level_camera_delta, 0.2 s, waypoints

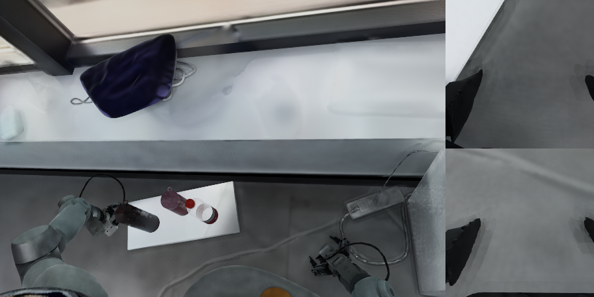R -60 1253 153, -44 73 53, 77 0 64, 92. L -859 1249 294, -11 98 14, -75 1 -66, 92. Camera 1260, -28 88 39, 95 31 0

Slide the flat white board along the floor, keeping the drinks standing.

R500500500500500500500 L510499500500500500500
